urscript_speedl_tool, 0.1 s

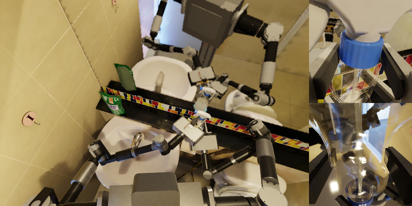R 258 990 423, -7 -22 97, -100 0 -7, 42. L 257 945 425, 73 16 67, 68 -14 -72, 33. Camera 1153, -1 87 49, 100 1 0

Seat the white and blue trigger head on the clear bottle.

speedl(in_tool([0.000, 0.000, 0.000, 0.00, 0.00, 0.00]), a=5) # right
rq_move(146) # right
speedl(in_tool([0.031, -0.004, 0.003, 0.01, 0.04, 0.08]), a=5) # left
rq_move(157) # left
